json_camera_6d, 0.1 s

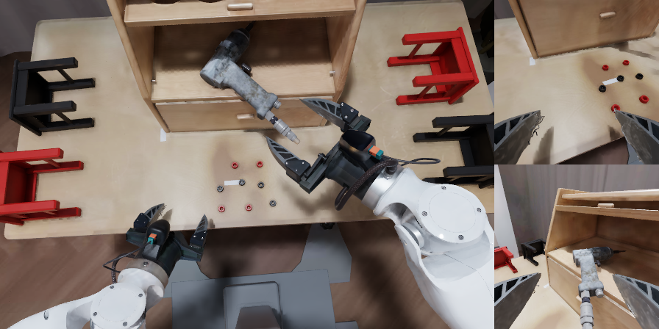R 65 -72 548, -73 -56 39, 66 -72 21, 88. L -138 107 703, 21 -52 83, 96 25 -9, 88. Camera 771, -1 -29 -96
{"right": {"position": [0.065, -0.072, 0.548], "rotation": [-0.162, -0.412, -0.896, 0.660, -0.720, 0.212], "gripper": 0.088}, "left": {"position": [-0.138, 0.107, 0.703], "rotation": [0.165, -0.817, -0.553, 0.963, 0.254, -0.088], "gripper": 0.088}}

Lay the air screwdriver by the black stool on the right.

{"right": {"position": [0.063, -0.077, 0.554], "rotation": [-0.187, -0.433, -0.882, 0.660, -0.720, 0.214], "gripper": 0.066}, "left": {"position": [-0.138, 0.107, 0.703], "rotation": [0.165, -0.817, -0.553, 0.963, 0.255, -0.088], "gripper": 0.088}}
